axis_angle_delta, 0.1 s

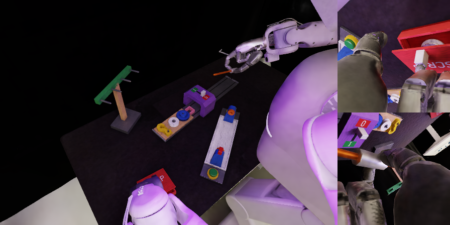R 410 -101 214, -3 57 -82, -100 6 7, 14, tips -53 -84 193, -47 -102 193, -28 -77 100, -9 -79 93, 10 -87 83. L 221 416 96, -15 -20 -97, 98 11 -17, 60, tips -58 62 199, -56 132 200, -23 75 103, -3 77 97, 16 85 87. Camera 59 525 703, 52 -42 -75, -63 -78 -1

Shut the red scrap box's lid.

right position: 0.0 0.0 0.0; rotation: -0.35 0.59 0.73 0.1; gripper: 0.0; thumb: 0.0 0.0 0.0; index: 0.0 0.0 0.0; little: 0.0 0.0 0.0
left position: -0.3 0.1 -0.3; rotation: 0.86 0.49 0.16 0.2; gripper: 6.2; thumb: 0.0 0.0 0.0; index: 0.0 -0.1 0.0; little: 0.0 0.0 0.0
